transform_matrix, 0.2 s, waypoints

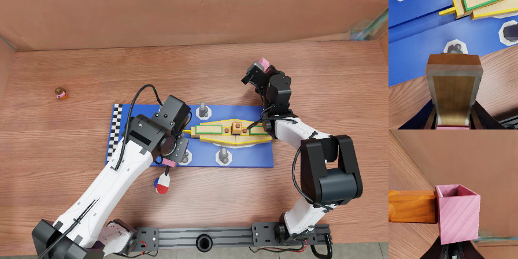R 523 -248 171, 95 -19 -27, 16 -45 88, 9. L 243 87 205, 17 -11 -98, -38 -93 4, 31. Camera 32 32 909, 36 -1 -93, -4 -100 0
right matrix: 0.286 0.156 0.945 0.523 0.871 -0.453 -0.189 -0.248 0.399 0.878 -0.265 0.171; gripper: 0.009
left matrix: 0.911 -0.376 0.167 0.243 -0.361 -0.926 -0.113 0.087 0.198 0.043 -0.979 0.205; gripper: 0.031

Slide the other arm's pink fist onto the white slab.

right matrix: 0.066 0.167 0.984 0.505 0.947 -0.321 -0.009 -0.208 0.315 0.932 -0.180 0.179; gripper: 0.000
left matrix: 0.915 -0.353 0.198 0.244 -0.345 -0.936 -0.075 0.095 0.212 0.000 -0.977 0.204; gripper: 0.017
